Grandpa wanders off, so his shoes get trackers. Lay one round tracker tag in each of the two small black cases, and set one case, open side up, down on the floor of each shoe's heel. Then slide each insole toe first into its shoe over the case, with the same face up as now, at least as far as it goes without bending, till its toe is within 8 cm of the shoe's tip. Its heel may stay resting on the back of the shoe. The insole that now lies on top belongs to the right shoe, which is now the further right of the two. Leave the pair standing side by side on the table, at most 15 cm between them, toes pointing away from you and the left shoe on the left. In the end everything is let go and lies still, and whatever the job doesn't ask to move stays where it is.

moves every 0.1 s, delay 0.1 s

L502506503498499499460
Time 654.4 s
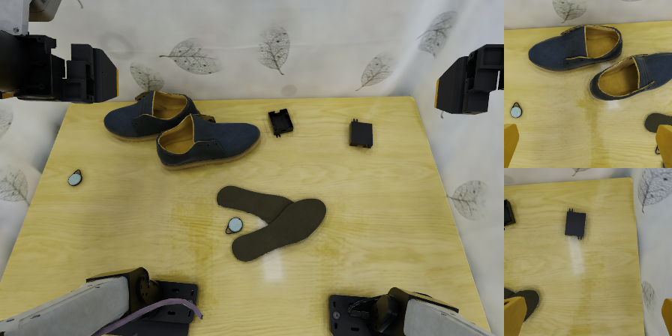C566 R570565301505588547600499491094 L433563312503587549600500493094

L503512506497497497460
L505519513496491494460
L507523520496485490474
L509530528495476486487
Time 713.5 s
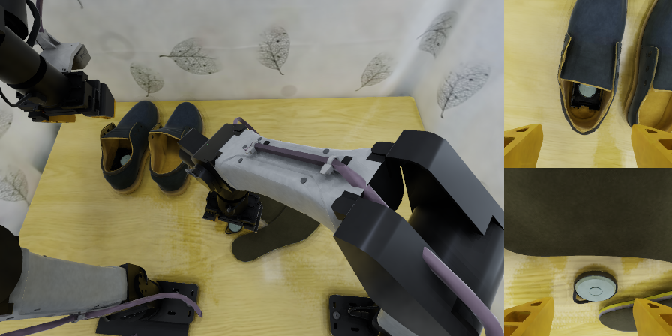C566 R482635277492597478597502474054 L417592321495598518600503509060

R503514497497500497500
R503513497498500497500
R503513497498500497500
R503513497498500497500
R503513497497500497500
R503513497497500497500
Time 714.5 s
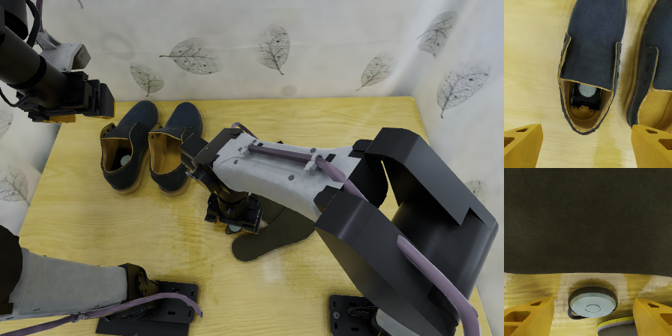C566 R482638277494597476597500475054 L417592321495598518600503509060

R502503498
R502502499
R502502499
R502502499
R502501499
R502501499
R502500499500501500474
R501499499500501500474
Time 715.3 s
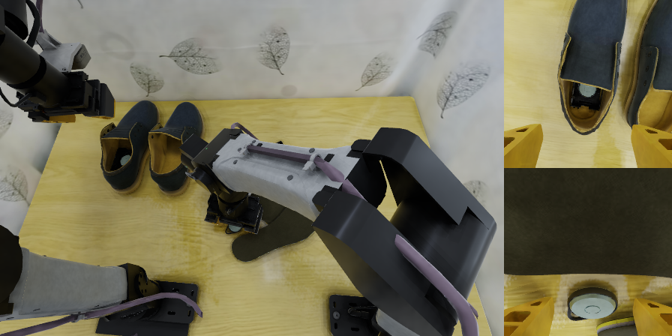C566 R482639277494597476597500475048 L417592321495598518600503509060

R502498499500501500487
R501496500500500500494
R501486500500500500494
R501476500501500501494
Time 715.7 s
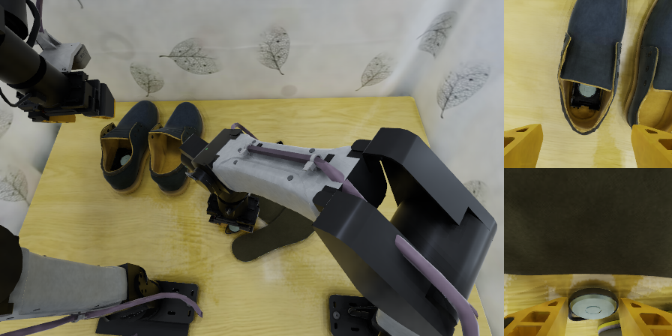C566 R482638276494597476597499475034 L417592321495598518600503509060

R507463516502503502504
R510451535504506504500
R517455560505508506500
R526466576506510507500
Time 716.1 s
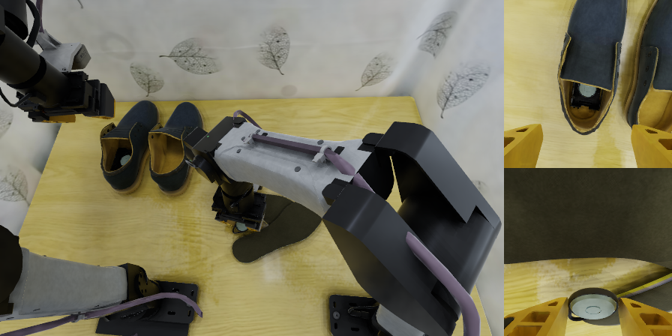C566 R487633279499596471596493471034 L417592321495598518600503509060

R533476581505509505500
R537484578503507503500
R535488572503505503500
R533486568503505503500
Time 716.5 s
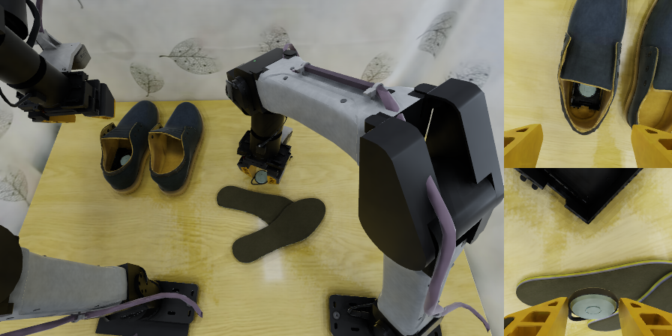C566 R501627306492596474590496457034 L417592321495598518600503509060

R521486550504502503500
R510488535504499503500
R503490518503498502500
R499491511503498503500
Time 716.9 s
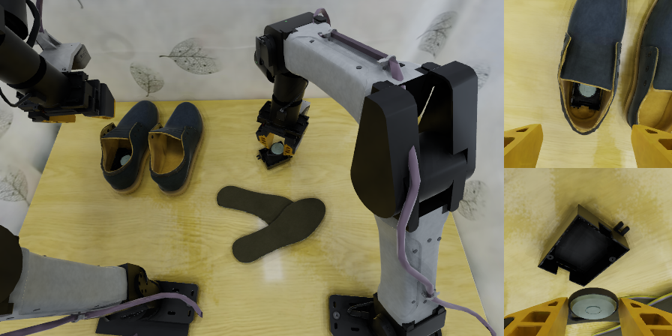C566 R507625318491597476589497454034 L417592321495598518600503509060

R499492507502499502500
R499492506
R499492506
R500492506
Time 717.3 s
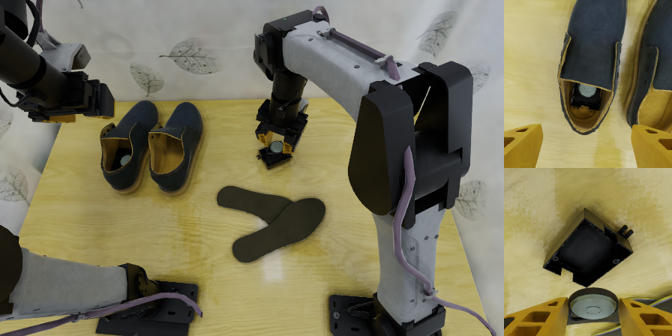C566 R507625318491597476589497455034 L417592321495598518600503509060

R499493505
R500495503
R500498502
hold
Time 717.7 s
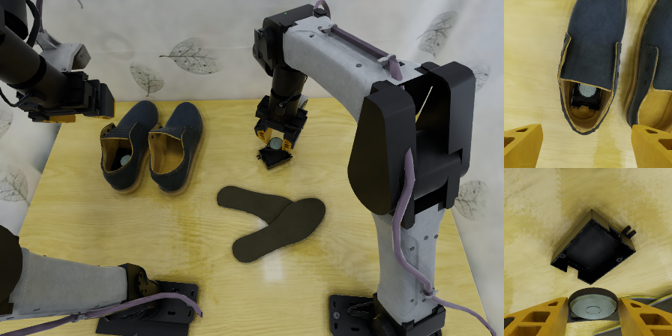C566 R507623319490597477590499456034 L417592321495598518600503509060

hold
R503514497499502500500
R506528493497502499500
R506531494497502499500
R505525498499502500500
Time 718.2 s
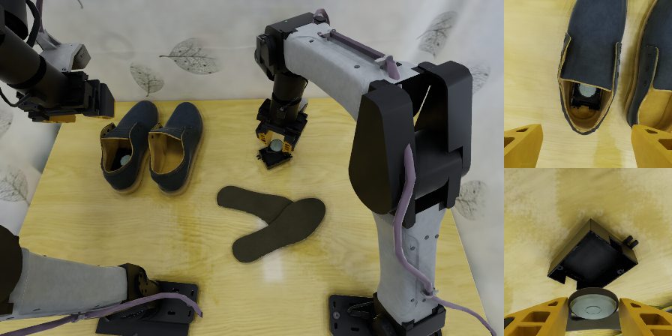C566 R508629319490597477589499455034 L417592321495598518600503509060

R503516500
R503510496
R502507494
R501507495
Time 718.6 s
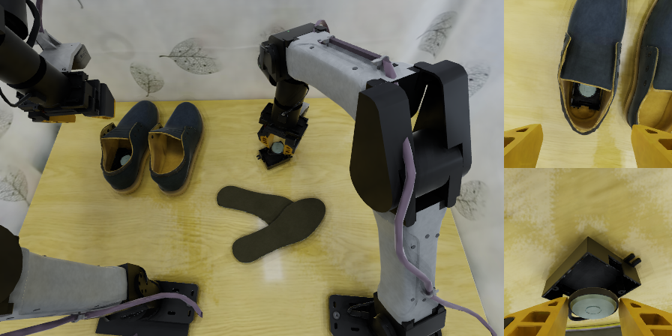C566 R508631321489597479589500454034 L417592321495598518600503509060

R501507495
R501507495
R501506495
R501504497
R500502498
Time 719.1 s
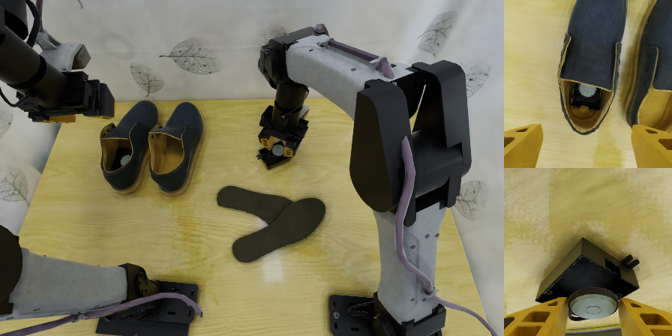C566 R509632320489597477589499454034 L417592321495598518600503509060

hold
hold
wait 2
R499497502501501500514 L509501496500504498515
R498494504502501501512 L519502493500508497515
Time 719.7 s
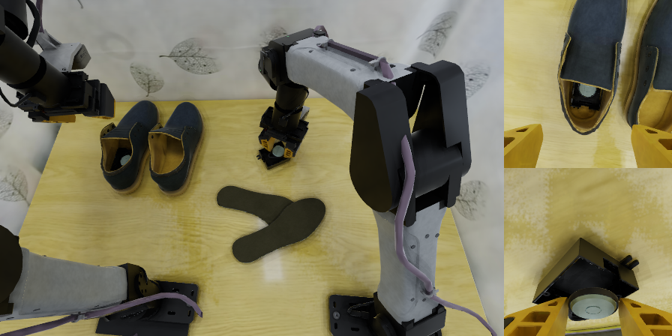C566 R509633319489597477589499454038 L417593321495598518600503509067

R497492506503501501507 L540504492501518493508
R497489508504500502500 L557503494504526489500
R497477508505500502500 L570509497507533486500
R497465508505500502500 L575516498509536484500
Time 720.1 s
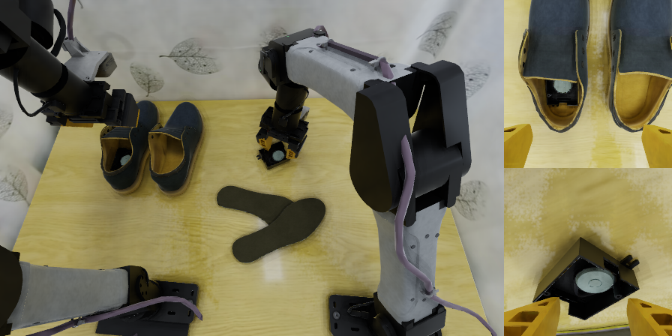C566 R508632319489597477589499454046 L432595319506598519599496486075

R510448501510501501500 L578525496510537484500
R523436493516501499500 L578530493511537484500
R539422486523501498500 L578533491513536484500
R547415487528501497500 L578534490513535484500
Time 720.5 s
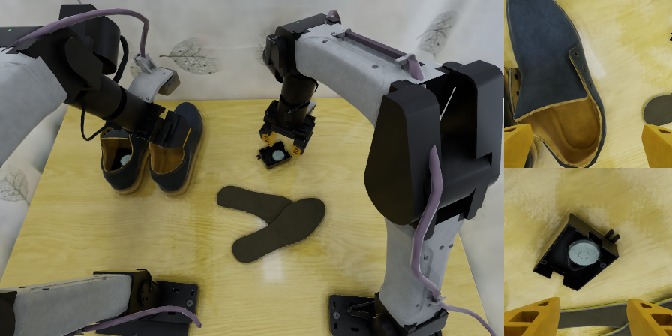C566 R513619316489598484588503452046 L456606318529592526585488448075

R549421488529501496500 L577537488513534485500
R548430488528500494500 L576541486513533486500
R538451490520499494500 L570539485513531487500
R530467494514498493500 L564539484512528489500
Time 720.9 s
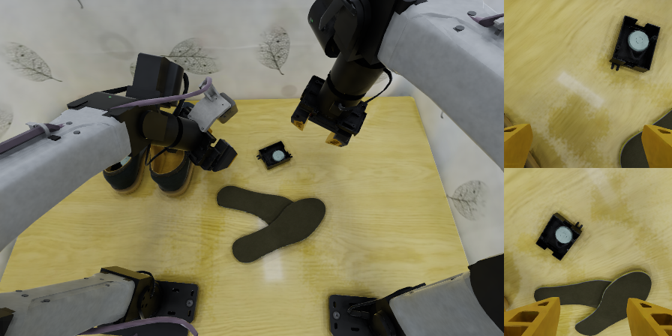C566 R525598311490599509586514452046 L479617318549582531562492422075

R519483497508498494500 L548528489509521492500
R512490498505498495500 L535516494506515494500
R508490498504498497500 L519507498503508496500
R507489498504499497500 L510505497500505498500
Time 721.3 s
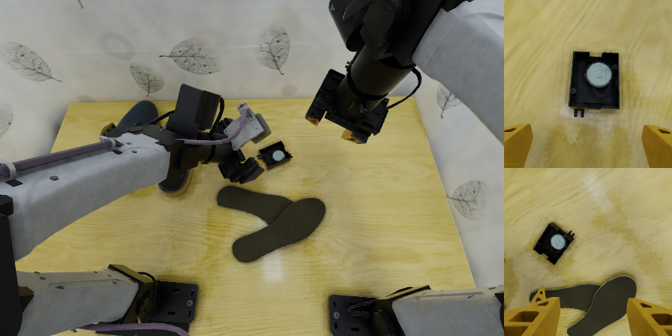C566 R530595311493599515587513453046 L495623316562572531543501410075

R506489498504499498500 L504506495498503499500
R506489498504499498500 L503506495498503499500
R505490498504499498500 L503507495497503499500
R504493499503500499500 L503506495497503499500
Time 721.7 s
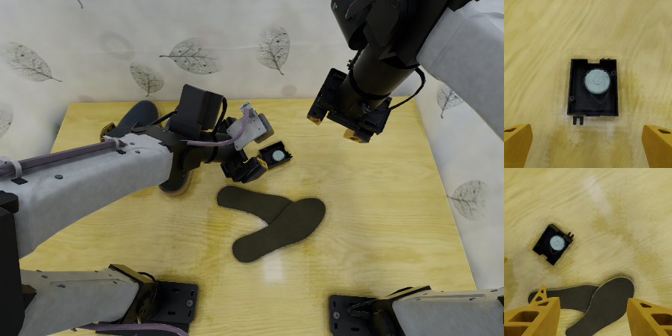C566 R531593310494598517588514454046 L495624316563572530543500410075

R502497499 L502505496498502499500
L502503498
L501502499
hold
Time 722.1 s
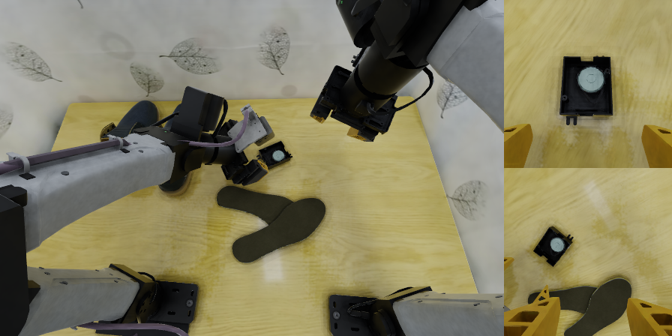C566 R531592310495598519588514454046 L496625315564572528541499409075

hold
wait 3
L503508503
L507516505
L509525506
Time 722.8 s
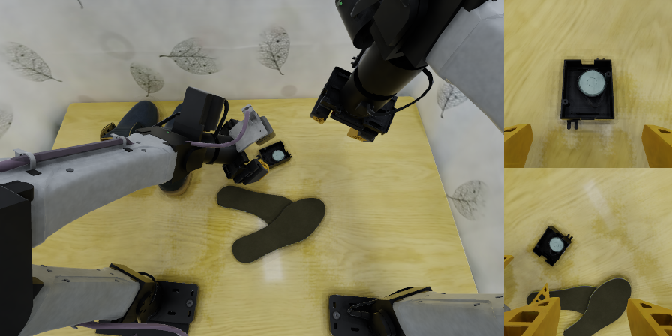C566 R531592310495598518588513454046 L497626316565571528540500408075

L510530506
L506526504498498501500
L503521501498497502500
L499511501498496502500
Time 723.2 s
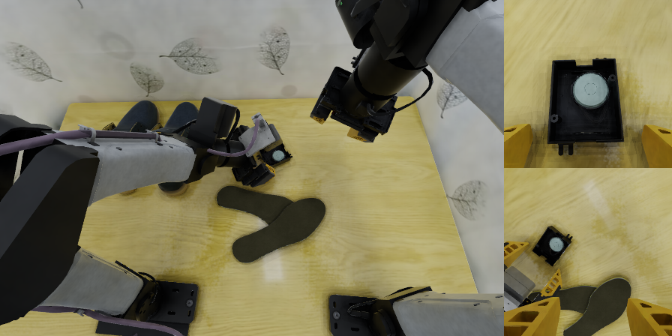C566 R531592310495598518588513454046 L501635317566571526538499407075

L498505502499496501500
L497502503499496501500
L497502503499496501500
L497502503499496501500
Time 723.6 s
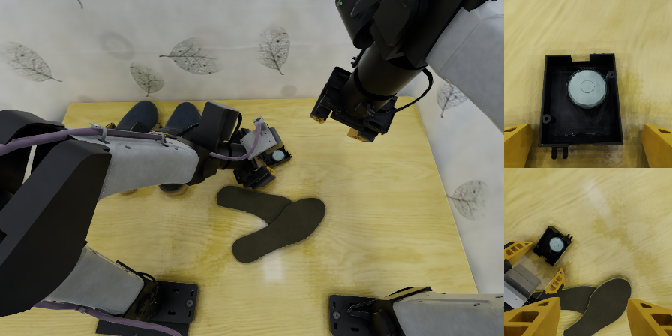C566 R531592310495598518588513454046 L501636317565571526538499407075

L497502503499496501500
L498501502499497501500
L498501502
hold
